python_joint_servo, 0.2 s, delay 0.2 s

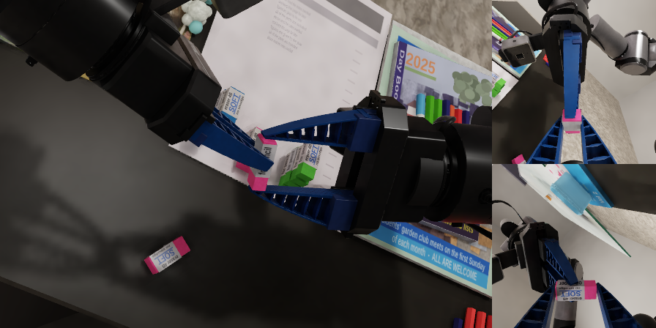R joints -39 -25 21 -63 -112 89 -49, 313 27 189, -31 94 -17, -67 -34 -66, 44. L joints -22 40 -21 -85 123 74 136, 313 46 190, -6 -98 -18, -68 -9 72, 17. Camera 34 275 708, 43 -36 -83, 25 -83 49
right.servo_j([-0.673, -0.445, 0.372, -1.094, -1.963, 1.555, -0.855])
right.gripper.move(0.044)
left.servo_j([-0.381, 0.706, -0.364, -1.492, 2.151, 1.294, 2.367])
left.gripper.move(0.017)

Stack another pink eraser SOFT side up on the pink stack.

right.servo_j([-0.670, -0.446, 0.371, -1.101, -1.962, 1.555, -0.852])
right.gripper.move(0.035)
left.gripper.move(0.030)
